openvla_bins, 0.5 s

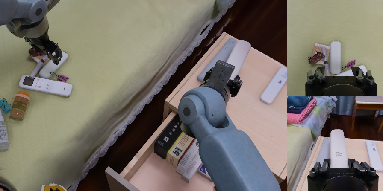R 240 -62 1011, 40 -30 87, 86 44 -24, 43. L -285 -115 1081, -6 32 95, 82 56 -14, 68. Camera 958, 0 -50 -87

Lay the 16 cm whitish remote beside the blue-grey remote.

168 140 147 114 132 149 0 130 130 129 128 129 127 167
